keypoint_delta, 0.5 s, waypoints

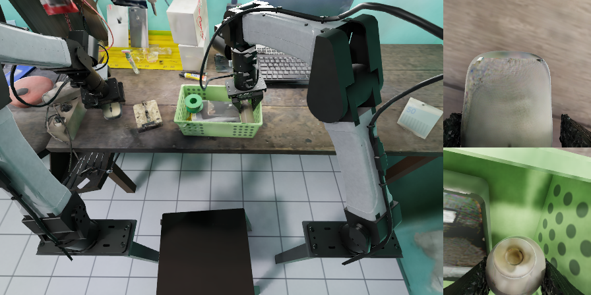R 73 487 431, 12 99 -9, 98 -11 14, 38. L -363 529 491, -9 95 31, 96 0 26, 71. Camera 551, 0 86 52, 100 0 0

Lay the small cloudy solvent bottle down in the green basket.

R500501501537497506462505496 L500500499496499500504500503
